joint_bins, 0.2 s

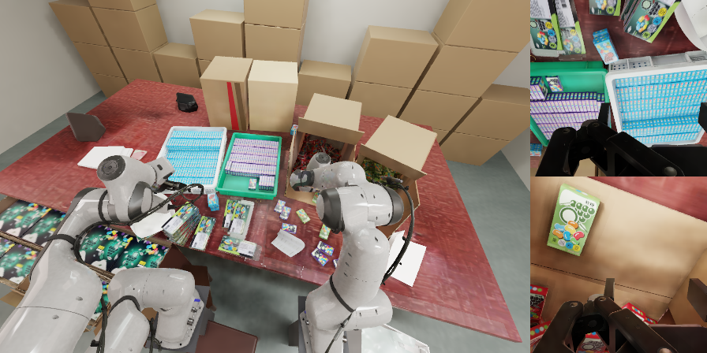R joints 9 23 -3 -122 6 161 -4, 648 -246 111, 29 4 -96, -6 100 3, 75. L joints 3 -62 7 -161 4 127 6, 353 360 394, 47 2 -88, 2 100 3, 88. Camera -114 -45 1078, 64 4 -77, 9 -100 2

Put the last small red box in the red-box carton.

119 116 137 110 133 131 107 212 128 128 128 128 128 128 128 254
